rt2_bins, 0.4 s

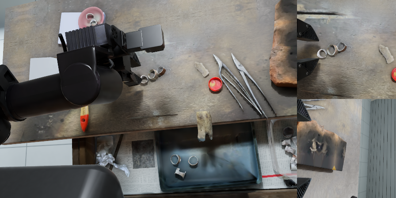R 365 -339 145, 76 22 -61, 25 -97 -3, 103. L 393 110 54, 2 0 -100, -99 -16 -2, 35. Camera 142 -202 869, 20 31 -93, 6 -95 -30

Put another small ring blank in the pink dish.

0 128 128 128 128 128 128 0 127 127 111 128 129 128 167
